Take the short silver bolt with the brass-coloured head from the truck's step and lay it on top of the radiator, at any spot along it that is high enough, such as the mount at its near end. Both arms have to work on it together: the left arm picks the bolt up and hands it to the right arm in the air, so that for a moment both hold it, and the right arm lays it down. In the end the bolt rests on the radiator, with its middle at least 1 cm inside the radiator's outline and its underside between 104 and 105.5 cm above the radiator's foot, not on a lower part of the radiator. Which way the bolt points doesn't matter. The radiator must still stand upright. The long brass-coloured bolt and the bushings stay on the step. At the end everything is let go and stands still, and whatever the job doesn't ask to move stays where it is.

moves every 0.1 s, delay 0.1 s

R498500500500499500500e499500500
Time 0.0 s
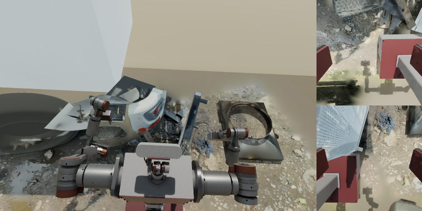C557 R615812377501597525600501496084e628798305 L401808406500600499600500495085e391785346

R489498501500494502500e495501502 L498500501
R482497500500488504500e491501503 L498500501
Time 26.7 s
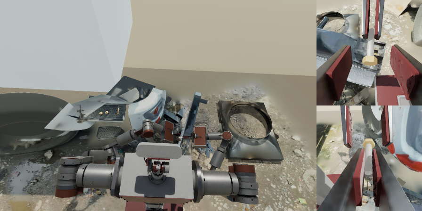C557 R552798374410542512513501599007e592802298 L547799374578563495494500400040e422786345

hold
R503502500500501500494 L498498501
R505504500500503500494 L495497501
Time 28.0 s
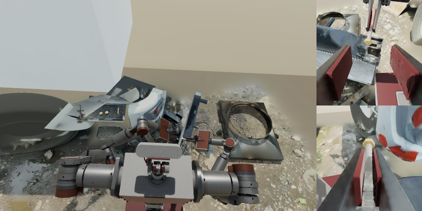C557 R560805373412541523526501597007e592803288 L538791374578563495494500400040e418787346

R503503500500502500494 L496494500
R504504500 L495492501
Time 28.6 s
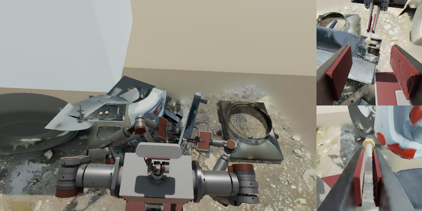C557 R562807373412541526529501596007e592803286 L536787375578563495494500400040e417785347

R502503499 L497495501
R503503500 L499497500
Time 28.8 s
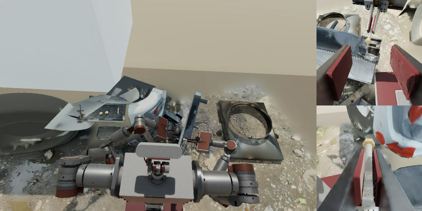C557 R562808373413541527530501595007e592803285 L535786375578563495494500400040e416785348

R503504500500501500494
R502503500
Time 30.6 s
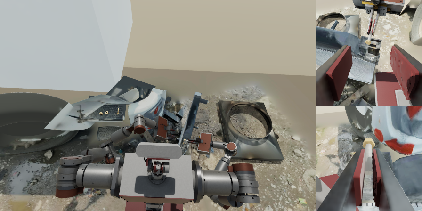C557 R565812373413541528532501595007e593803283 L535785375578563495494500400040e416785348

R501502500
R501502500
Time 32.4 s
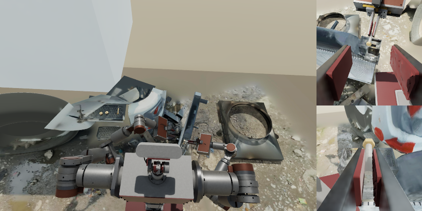C557 R564814372413540529532502595007e592803282 L535785375578563495494500400040e416785348

hold
hold
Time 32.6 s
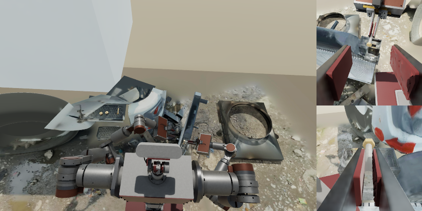C557 R564814372413540529532502595007e592803281 L535785375578563495494500400040e416785348

hold
hold
R500500500500500500539
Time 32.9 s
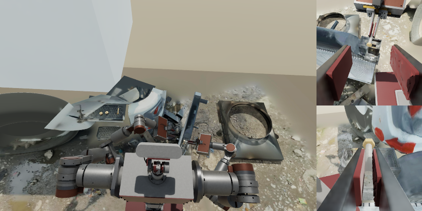C557 R564814372413540529532502595007e592803281 L535785375578563495494500400040e416785348

R500500500500500500539
R500500500500500500523
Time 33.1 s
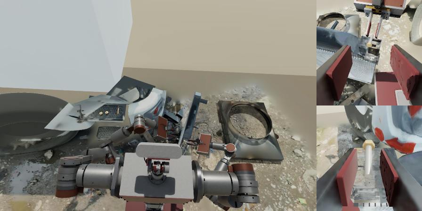C557 R564814372413540529532502595033e592803281 L535785375578563495494500400040e416785348

hold
hold
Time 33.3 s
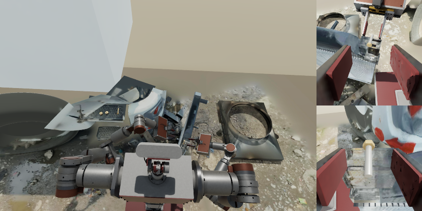C557 R564814372413540529532502595045e592803281 L535785375578563495494500400040e416785348

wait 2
R501497500
R503495499
R505492499
R506490498
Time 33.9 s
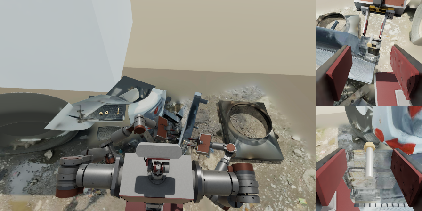C557 R564813372413540529532502595045e592803281 L535785375578563495494500400040e416785348

R507490498
R507490498
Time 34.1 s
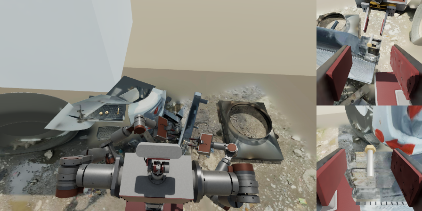C557 R565811371413540529532502595045e593803282 L535785375578563495494500400040e416785348

R507489499
R507489499
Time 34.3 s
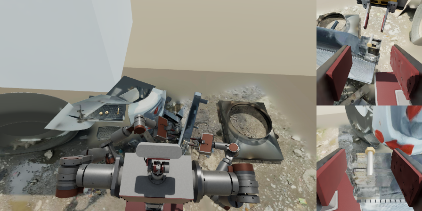C557 R567809371413540529532502595045e594803282 L535785375578563495494500400040e416785348

R507490498
R507490498
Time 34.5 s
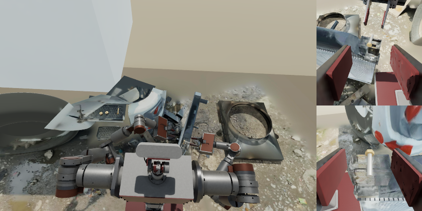C557 R568806370413540529532502595045e595803283 L535785375578563495494500400040e416785348

R507490498
R507489498
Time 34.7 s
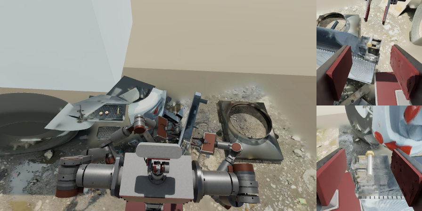C557 R570804370413540529532502595045e596803284 L535785375578563495494500400040e416785348

R507489498
R507490498
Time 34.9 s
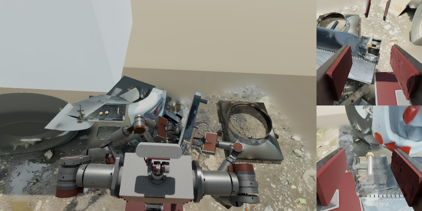C557 R571802369413540529532502595045e597803285 L535785375578563495494500400040e416785348

R505494500
R501499500
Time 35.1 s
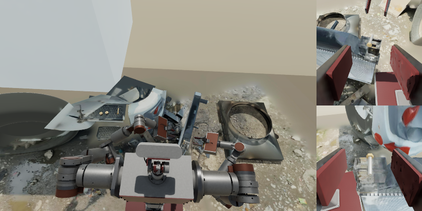C557 R573800369413540529532502595045e598803286 L535785375578563495494500400040e416785348

R500500500
hold
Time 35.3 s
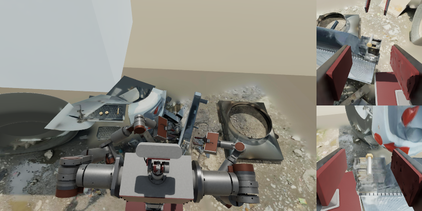C557 R573800369413540529532502595045e598803286 L535785375578563495494500400040e416785348

hold
hold
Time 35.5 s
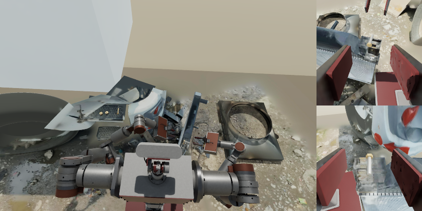C557 R573800369413540529532502595045e598803286 L535785375578563495494500400040e416785348

hold
hold
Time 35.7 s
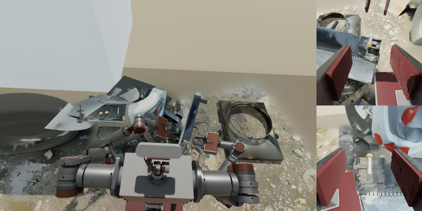C557 R573800369413540529532502595045e598803286 L535785375578563495494500400040e416785348

hold
hold
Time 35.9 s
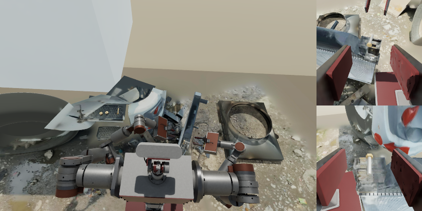C557 R573800369413540529532502595045e598803286 L535785375578563495494500400040e416785348

hold
hold
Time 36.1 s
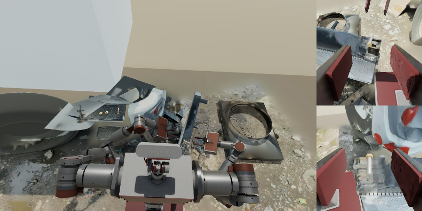C557 R573800369413540529532502595045e598803286 L535785375578563495494500400040e416785348

hold
hold
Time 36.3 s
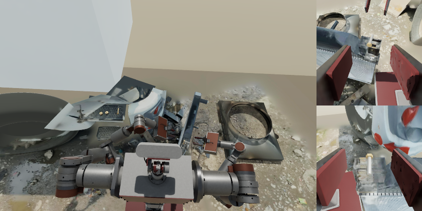C557 R573800369413540529532502595045e598803286 L535785375578563495494500400040e416785348

done
